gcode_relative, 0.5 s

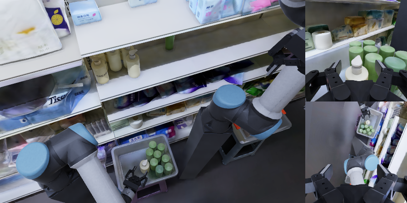R -196 -268 602, 10 -2 -99, 96 27 9, 85. L 3 29 -458, 69 -68 -26, -70 -71 1, 66. Camera -327 66 939, 49 -17 -85, -34 -94 0

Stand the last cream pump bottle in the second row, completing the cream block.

T2 G91 G1 X2.8 Y-3.4 Z-9.3 A0.0 B0.0 C0.0 S45.9
